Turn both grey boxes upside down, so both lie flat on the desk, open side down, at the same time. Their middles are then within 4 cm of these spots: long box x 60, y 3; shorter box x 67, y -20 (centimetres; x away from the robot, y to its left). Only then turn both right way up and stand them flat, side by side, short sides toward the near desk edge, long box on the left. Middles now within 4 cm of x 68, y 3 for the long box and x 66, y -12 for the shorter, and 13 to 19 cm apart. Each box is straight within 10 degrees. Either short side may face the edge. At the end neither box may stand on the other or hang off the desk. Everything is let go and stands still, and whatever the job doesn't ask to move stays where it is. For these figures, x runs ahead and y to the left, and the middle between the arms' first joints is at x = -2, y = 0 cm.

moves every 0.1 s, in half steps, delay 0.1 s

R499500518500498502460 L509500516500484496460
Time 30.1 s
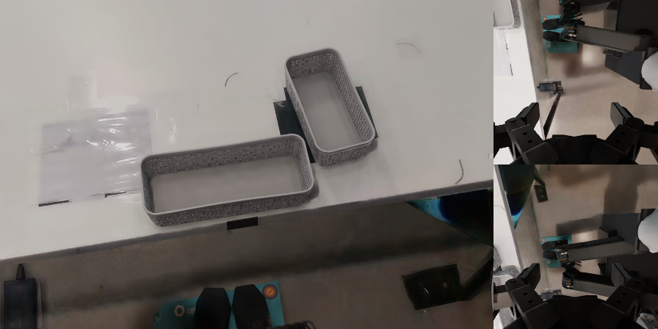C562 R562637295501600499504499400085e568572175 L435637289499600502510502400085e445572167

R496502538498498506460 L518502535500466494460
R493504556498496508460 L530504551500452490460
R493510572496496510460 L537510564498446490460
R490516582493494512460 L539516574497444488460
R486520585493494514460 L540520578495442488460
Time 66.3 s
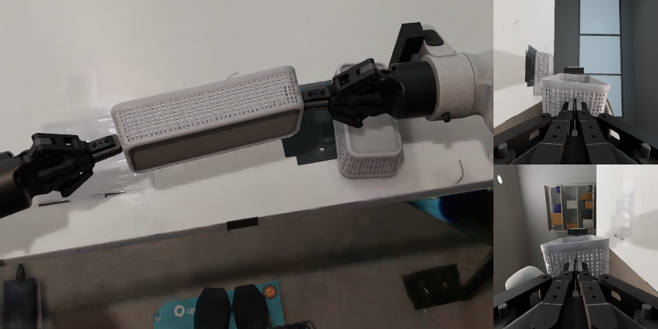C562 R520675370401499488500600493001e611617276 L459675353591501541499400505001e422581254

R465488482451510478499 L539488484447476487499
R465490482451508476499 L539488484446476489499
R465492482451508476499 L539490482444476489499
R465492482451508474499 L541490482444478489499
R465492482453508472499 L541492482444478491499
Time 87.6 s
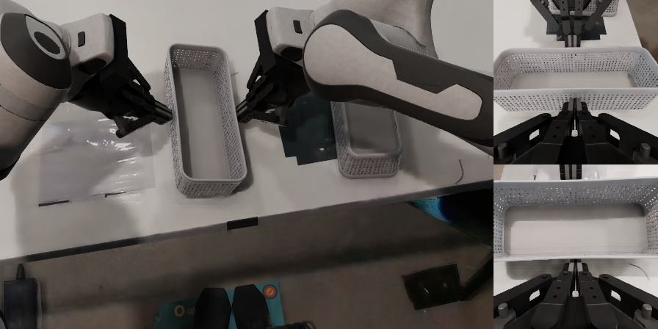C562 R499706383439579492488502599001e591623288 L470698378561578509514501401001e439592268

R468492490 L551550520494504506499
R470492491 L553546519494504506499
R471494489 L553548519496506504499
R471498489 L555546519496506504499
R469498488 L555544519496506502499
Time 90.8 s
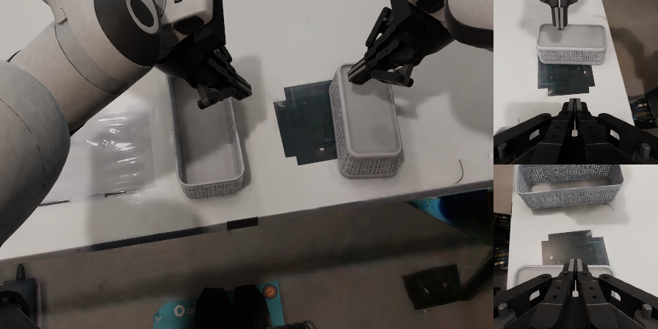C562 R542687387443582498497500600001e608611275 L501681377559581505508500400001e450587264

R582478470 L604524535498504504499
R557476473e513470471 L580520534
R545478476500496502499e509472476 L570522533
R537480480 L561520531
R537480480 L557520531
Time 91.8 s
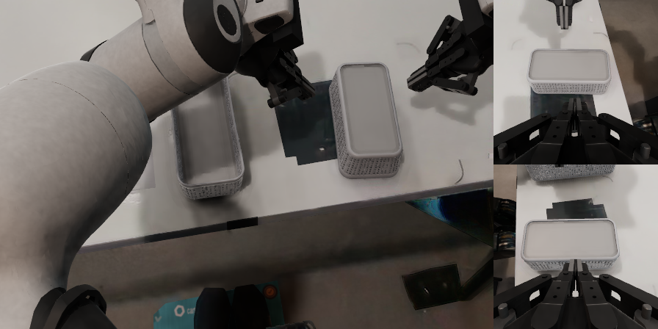C562 R562689386443582499499500600001e615611270 L522684379558581503505499400001e457594268

R519476483498494502499 L539516526
R519476483500494502499 L539516524
R511476484500494502499 L533516524
R507476484500494502499 L527514523
R501476484498494502499 L523514523
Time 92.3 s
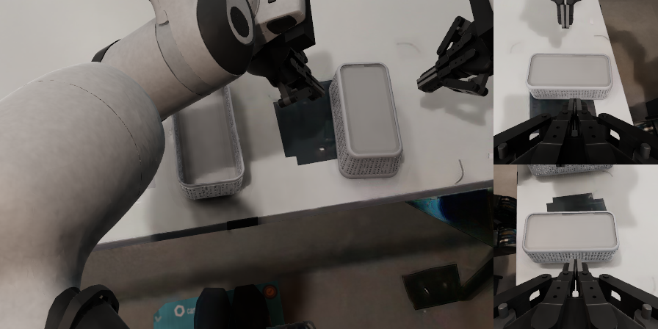C562 R566689386443582499499500600001e615611269 L525684379558581503505499400001e459595269

R499476484498494502499 L521512523
R499474484498494502499 L519512521
R501476486 L519512521
R505482488 L519508521
R504490492 L515500521
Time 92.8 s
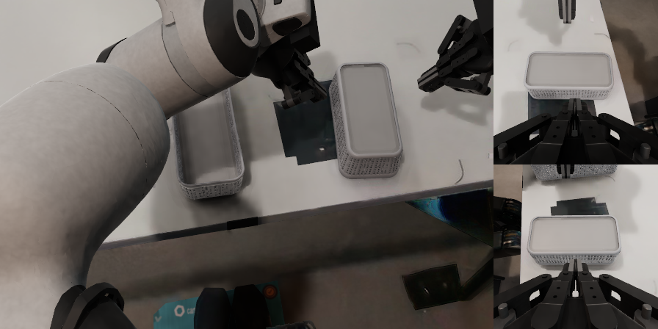C562 R565687384442582498497501600001e615610269 L526686380557582502505498400001e459596270

R502498494 L509492520
R500504496 L501484516
R498508496 L498484508
R496508498 L496488500
R494506498 L496496494
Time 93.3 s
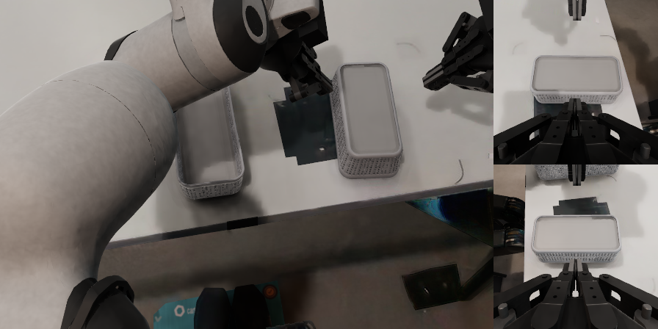C562 R566685384443582497496501600001e614608268 L528686383557582503505500400001e460599272

R494504500 L494500492
R494502502 L494500492
R496500504 L494500490
R498500504 L496500490
R498498504 L498500490
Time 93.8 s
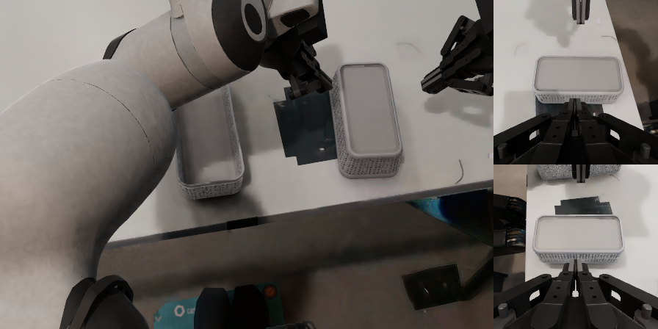C562 R566686383443582496496502600001e615608268 L528686383557582503506500400001e460599272

R498498504 L498500490
R498498504 L498500492
L498498492
L498498494
L498496496
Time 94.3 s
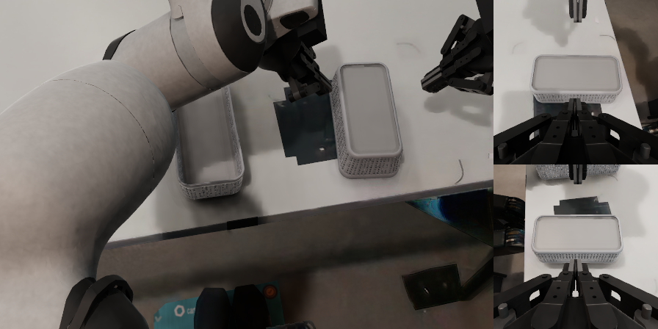C562 R566686383443582497496501600001e614608268 L528687383557582502505499400001e460599272

L498494496
L498496498
hold
hold
hold
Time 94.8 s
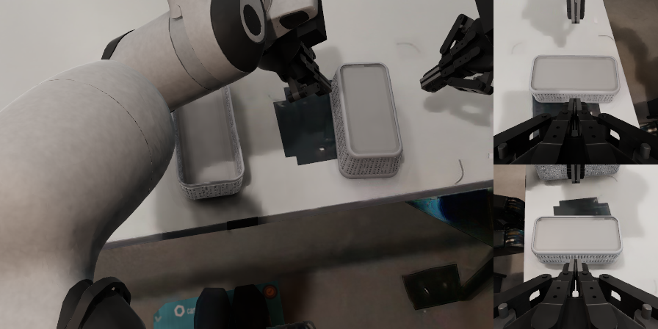C562 R566686384443582497496501600001e615608269 L527686382557582502505499400001e460599271

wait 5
R498530506 L502530506
R496560510 L502558510
R493588512 L505586514
R493610514 L509606522
R495590512 L511586523
R493576512502496496499 L519572523
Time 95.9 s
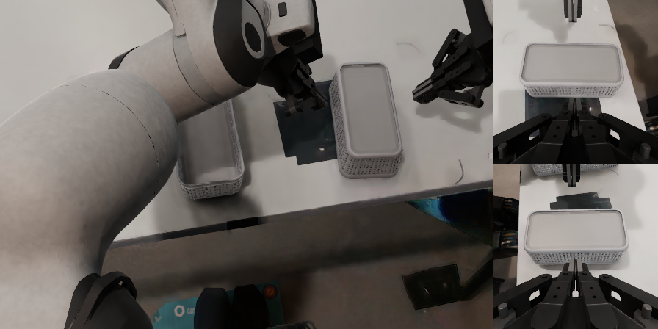C562 R564695384441580497498502600001e616612270 L527696381556583501505498400001e460602273

R494560510504494494499 L525556525504500496499
R492544510504494492499 L531536527506500494499
R490534508502496490499 L535526530506500494499
R488524507502496490499 L535516530506500494499
R488518505502496492499 L537510530506500494499
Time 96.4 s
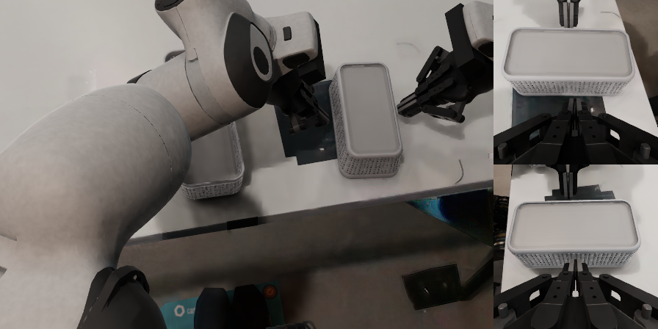C562 R561703384439579498498501600001e616617272 L529704380556583500505497400001e461606275

R486516505502496492499 L539508530506500494499
R482516503500496494499 L543508528504500494499
R478514503500496496499 L545510528504500492499
R468514500498494498499 L553510527504500492499
R468512498498494498499 L553506523504500492499
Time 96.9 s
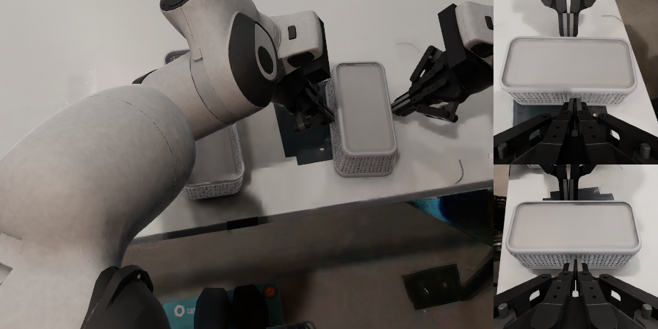C562 R559704385439579498498500600001e615617273 L531704381557582501504498400001e461607276

R466508496498494498499 L553500519504500492499
R466496494498494500499 L551488512502500490499
R466484490498494502499 L552476508502500490499
R467460486498494510499 L552452502503500482499
R467438480495494516499 L550428496503500474499
R465422474492494532499 L547412490502500458499
R461418468490492546499 L541404482499500446499
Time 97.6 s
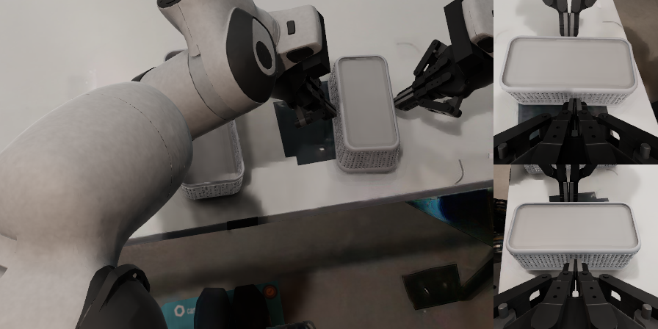C562 R560699385437578500499499600001e617617271 L531701382560580502504499400001e460607276

R454420460485490553499 L533404472493500440499
R450426458483490559499 L528406467491500438499
R449452468486490545499 L527428475492498454499
R453476478490490532499 L531450485495498470499
R459494488495490518499 L534470494499498482499
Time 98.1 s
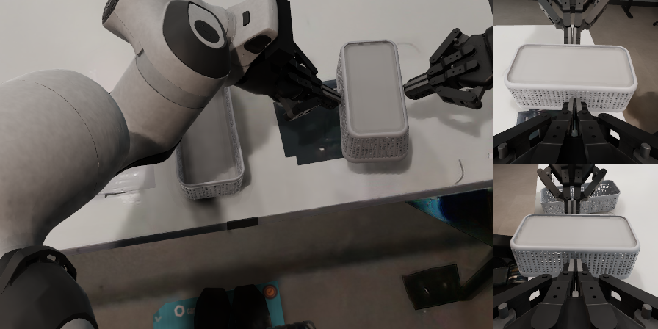C562 R559685380419559496499506600001e623619267 L531688378580560499503494400001e450602275

R462498490495490512499 L538478496501498488499
R464498490498488510499 L538480498501498488499
R464496490498488508499 L538478498501498488499
R462496490498488508499 L538478498500498490499
R462496490498490508499 L536480500500498490499
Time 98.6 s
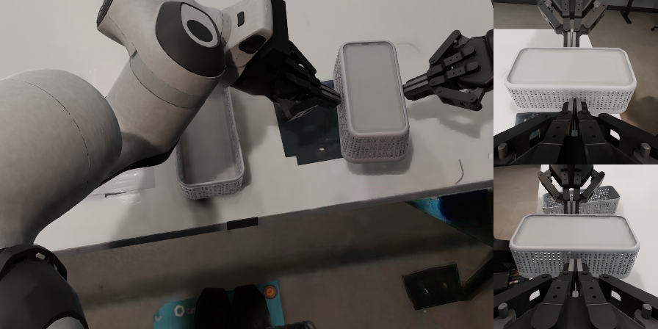C562 R559685380418557496499506600001e624621267 L531687378581558498503493400001e448601275

R462496490498490508499 L536480500500498490499
R457478478489490522499 L531462485493498476499
R452460466480492535499 L525442473486496461499
R448448455470494545499 L522430463478494451499
R446446451464496548499 L518426459473492447499
R446452451458498546499 L518430461468490450499
R448458453454500544499 L518436465464488454499
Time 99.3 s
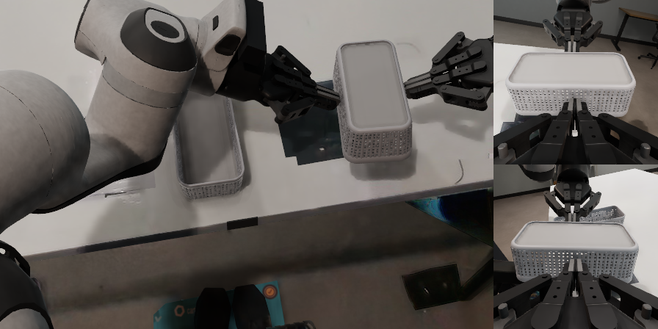C562 R556678376409541491498517598001e626623265 L529680373591541495503481402001e443600274

R450464456450500538499 L518444467458486458499
R452468456448502534499 L519448469454486464499
R452472456447502527499 L519454471449486468499
R454474456445502523499 L519454473447486469499
R456478458445502521499 L519458477445486471499
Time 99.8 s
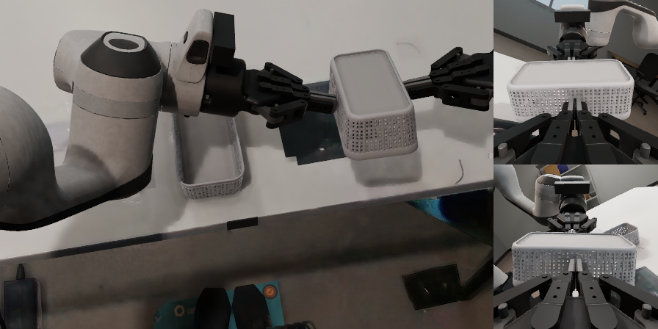C562 R554672371402518489498544590001e629628263 L527674367598519494503457410001e436598273

R456480460443502519499 L521464479443484475499
R458484464443504517499 L523474481443484477499
R457490470443506515499 L523482483443484481499
R457492472443508513499 L523488483443484483499
R457494474441506511499 L523492485443484483499
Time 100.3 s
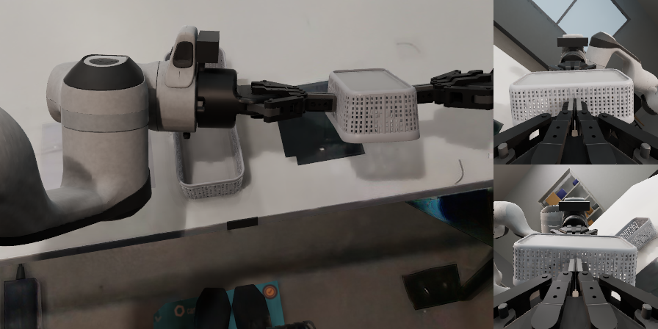C562 R553669367400504493498571571001e632628259 L527669364600504500502430429001e433597272

R457496472442506507499 L525490487441484485499
R457498472442504505499 L525490487441484487499
R457498470442504501499 L525490489440484489499
R457500468440502499499 L524492491440484491499
R458502466440502495499 L524494493440484493499
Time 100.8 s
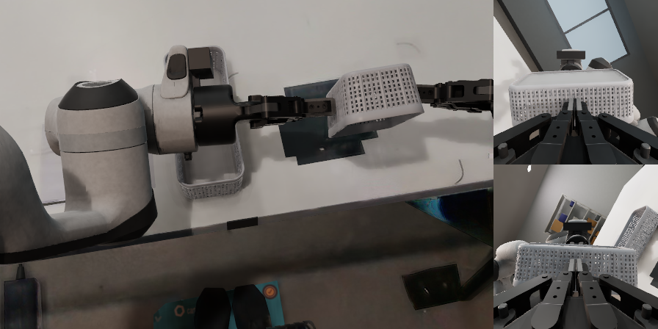C562 R552667367400494503495590543001e635627255 L526667362600497508500410457001e432594269

R458504466440502493499e476414491 L524496495440484495499
R458504466440502491499e472408491 L524496497440482497499
R456504464440500489499 L524498499440482497499
R456504464441500487499 L524498499440480499499
R456502464443500487499 L522500501440480499499
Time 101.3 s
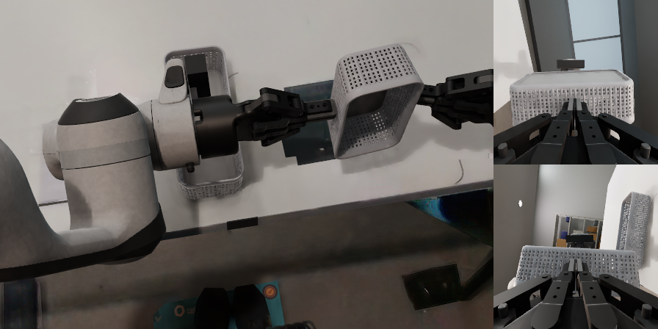C562 R553667367401494513495599509001e634620251 L526666360599497516499400490001e432590266

R454504464443500487499 L522500503442480501499
R454504462441500487499 L522500503442482501499
R452506464441500487499 L522500505440482501499
R452506464441500485499 L524498507440482501499
R452506466443500485499 L526498507440482501499
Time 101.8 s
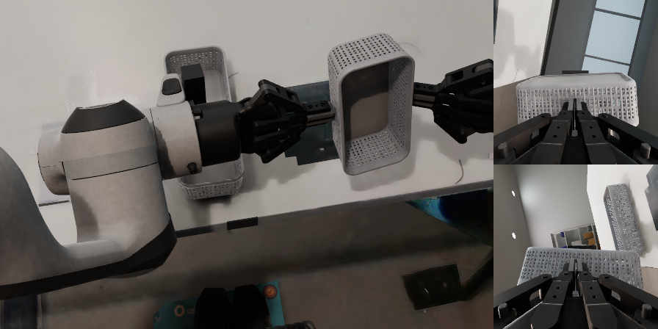C562 R553667367402502521497597474001e631610249 L525667360597506525500403525001e434585261

R451504468443500483499 L528498507442482501499
R453504470443500483499 L530498507442482503499
R453504472443500481499 L530498505442482503499
R453506478443500481499 L532498506442482505499
R453508482443500479499 L534498502442484505499
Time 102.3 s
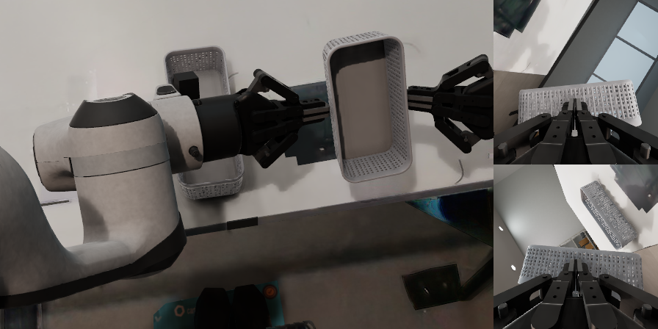C562 R552668365404515524499582443001e625599248 L524668362593519531498418557001e436581257

R452510490443502477499 L534500502442488507499
R452510496443502475499 L534502502444492507499
R450510500445500473499 L534504508443492509499
R450510506445500473499 L533506514443492509499
R451510514447498471499 L535508522443492509499
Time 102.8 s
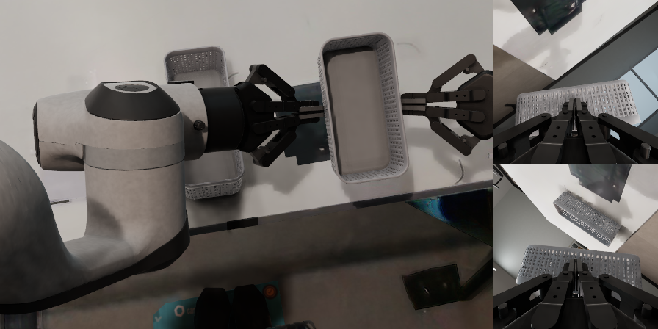C562 R551671365407531521500557418001e616591250 L522670362588537530496442582001e439579254

R451510520447496471499 L535510528443492509499
R451510526447496471499 L534516534445492509499
R451510530449496472499 L534522540445494511499
R450514534451496470499 L532536548447494514499
R450518538453494468499 L532548552447494516499
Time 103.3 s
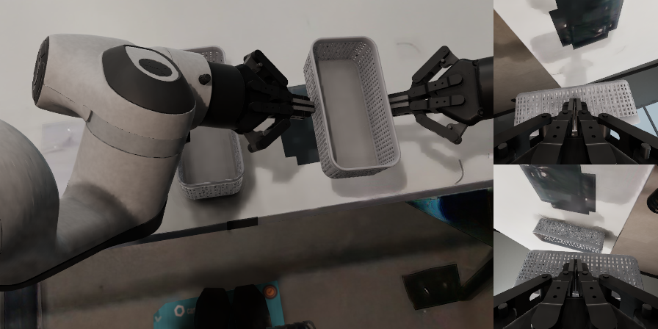C562 R548677369415551511503526403001e606588257 L519672365581555520495472596001e442580256

R448528546462494460499 L529566561455494524499
R443538553470496457499 L525582567460494532499
R441550557480496455499 L525592571470494537499
R439560561486496455499 L527598569476496537499
R445546553494496468499 L535578556485498525499
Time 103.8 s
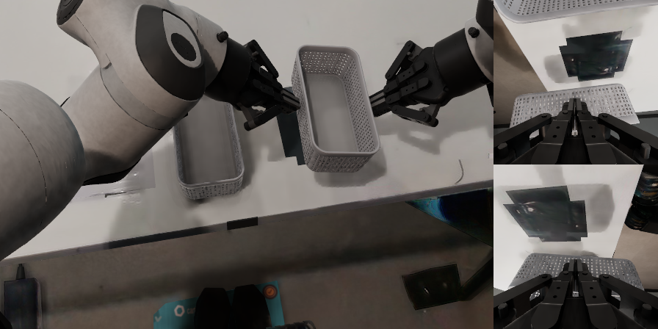C562 R544687374432573498506503400001e596591267 L515683373566575508494494600001e447586263

R448546548495496474499 L540572548489498522499
R450544542497496478499 L542568542491498520499
R452528534499496484499 L547550532491498514499
R455526530501496486499 L549548528493498512499
R455522526501496488499 L549544526496500508499
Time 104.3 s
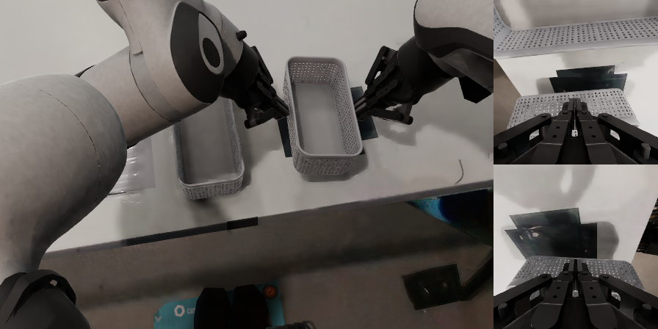C562 R542699379446584496506499400001e589595274 L513695378553585505493498600001e453594269

R455512524500496492499 L549536522496500506499
R455512522500496492499 L549536520496498504499
R455510522500496494499 L549534520496498504499
R457504522500496494499 L549528518
R457504522502496496499 L551528518
